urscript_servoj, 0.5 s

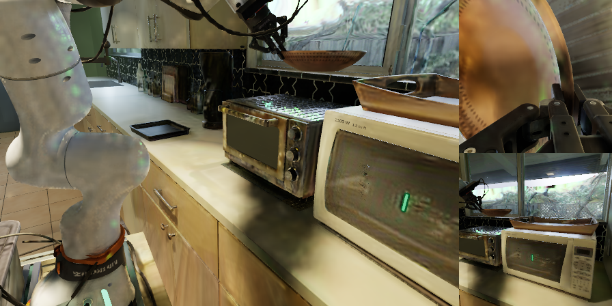R joints 62 -21 -30 -112 -45 116 -31, 567 156 668, 60 -21 -78, -75 20 -63, 13. Camera 20 -596 685, 42 84 -34, 90 -44 0
servoj([1.0859, -0.3746, -0.5258, -1.9562, -0.7919, 2.0332, -0.5425])
rq_move(219)

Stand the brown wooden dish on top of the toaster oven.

servoj([1.0659, -0.3772, -0.5049, -2.1094, -0.8453, 2.1759, -0.4140])
rq_move(255)
